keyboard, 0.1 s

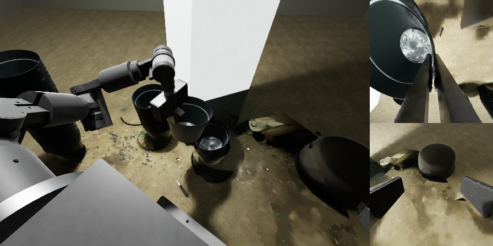R 647 652 145, 44 65 62, 79 4 -61, 86. L -47 565 496, 6 100 4, -62 6 -78, 1. Base. Head 35 50. Camera 1100, 0 76 65, 100 0 0

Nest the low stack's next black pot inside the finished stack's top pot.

L> a20 r17 w3 q2 x1
